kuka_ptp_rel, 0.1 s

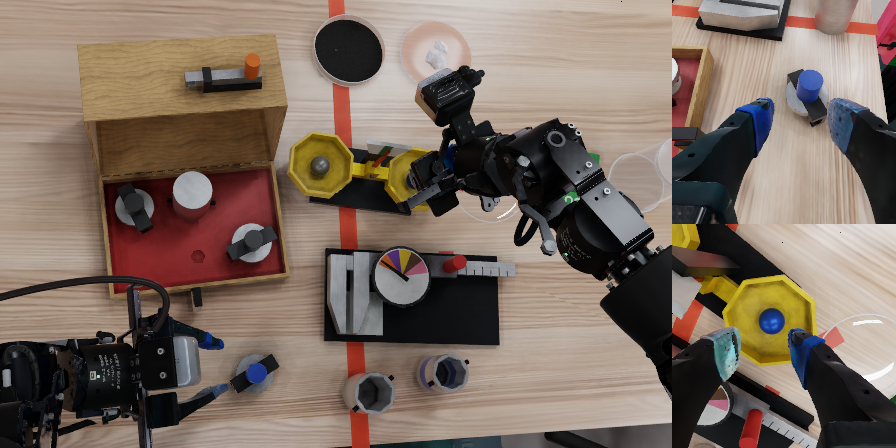R joints 48 16 -61 51 51 0 -57, 376 -68 75, 22 19 -96, 50 -86 -5, 29. L joints -17 -50 64 51 10 -37 -61, 173 158 64, 6 -88 -47, -99 -9 5, 35. Camera 152 207 873, 20 -20 -96, -4 -98 20

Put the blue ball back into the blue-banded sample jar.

R: GRIP(29.8)
L: PTP_REL {A1 -0.73, A2 1.05, A3 1.01, A4 -2.59, A5 1.75, A6 1.34, A7 -3.04}
L: GRIP(35.7)
